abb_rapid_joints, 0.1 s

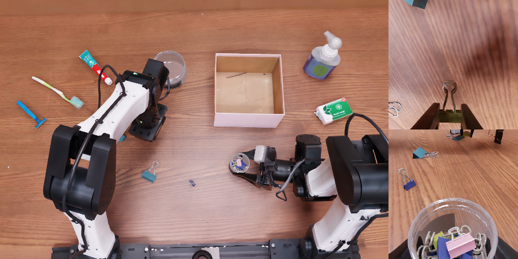R joints 1 110 13 46 -67 -47, 228 -93 32, 24 92 -30, 97 -25 -2, 50. L joints -17 113 77 -59 0 -85, 322 147 48, -7 2 -100, 92 -39 -8, 18. Camera 25 32 908, 33 0 -94, -3 -100 -1
T_ROB_R: MoveAbsJ [1.1,109.6,13.2,46.2,-67.3,-47.0], vmax, fine, tool0;
T_ROB_R: g_MoveTo 49.8;
T_ROB_L: MoveAbsJ [-17.5,113.2,77.4,-58.8,0.0,-84.7], vmax, fine, tool0;
T_ROB_L: g_MoveTo 17.6;

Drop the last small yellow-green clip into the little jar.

T_ROB_R: g_MoveTo 44.5;
T_ROB_L: MoveAbsJ [-18.0,110.6,78.5,-59.0,0.0,-85.7], vmax, fine, tool0;
T_ROB_L: g_MoveTo 11.8;
